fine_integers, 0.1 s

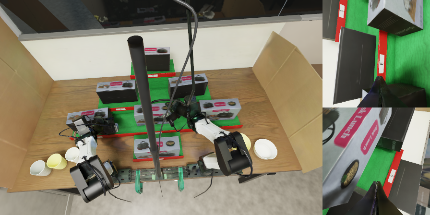R 337 -70 190, 65 67 -36, 13 37 92, 0. L 289 249 158, 75 -51 -42, -52 -7 -85, 0. Camera -188 -26 972, 54 -1 -84, -6 -100 -3
33747,-7023,19032,6712,21377,13656,0,28873,24854,15769,-14897,18822,-14646,0

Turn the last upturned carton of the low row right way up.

34687,-3513,20858,6590,21417,13254,0,28991,27980,18933,-16145,17762,-15297,0
